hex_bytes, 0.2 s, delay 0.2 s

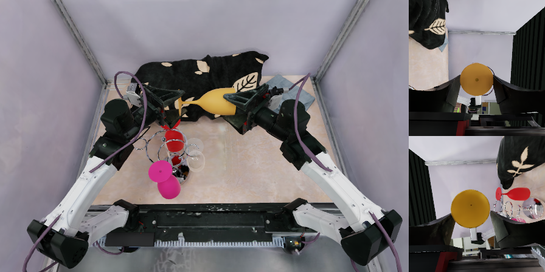R 55 563 426, -73 5 68, 2 100 -5, 89. L -91 553 439, 69 3 73, 2 -100 2, 77. Camera 959, -3 87 50, 100 3 0

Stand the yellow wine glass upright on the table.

8058078007F08048060007F58018038008008004CD
